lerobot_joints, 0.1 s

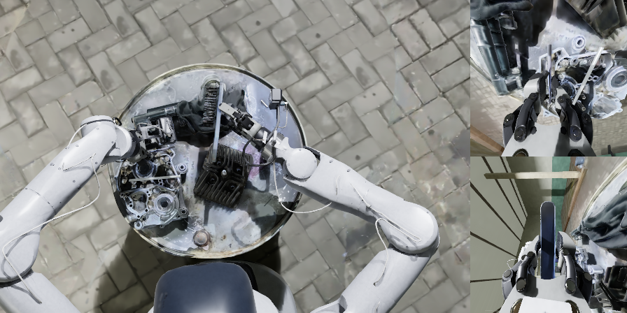R joints 18 -44 -36 -100 91 -29 -4, 558 -55 197, 68 73 1, 1 0 -100, 31. L joints -35 -58 45 -84 -5 -39 -36, 483 153 81, 6 -31 -95, -98 -19 0, 4. Camera 231 -64 1331, 17 -1 -98, -8 -100 0
{"right_j1.pos": 18.3, "right_j2.pos": -43.7, "right_j3.pos": -35.9, "right_j4.pos": -99.7, "right_j5.pos": 91.3, "right_j6.pos": -29.2, "right_j7.pos": -4.0, "right_grip.pos": 26, "left_j1.pos": -34.8, "left_j2.pos": -57.8, "left_j3.pos": 44.9, "left_j4.pos": -83.6, "left_j5.pos": -5.1, "left_j6.pos": -38.6, "left_j7.pos": -36.2, "left_grip.pos": 4}

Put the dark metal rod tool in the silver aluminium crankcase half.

{"right_j1.pos": 18.3, "right_j2.pos": -43.8, "right_j3.pos": -35.9, "right_j4.pos": -99.8, "right_j5.pos": 91.2, "right_j6.pos": -29.3, "right_j7.pos": -3.8, "right_grip.pos": 0, "left_j1.pos": -34.8, "left_j2.pos": -57.8, "left_j3.pos": 44.9, "left_j4.pos": -83.6, "left_j5.pos": -5.1, "left_j6.pos": -38.6, "left_j7.pos": -36.2, "left_grip.pos": 0}
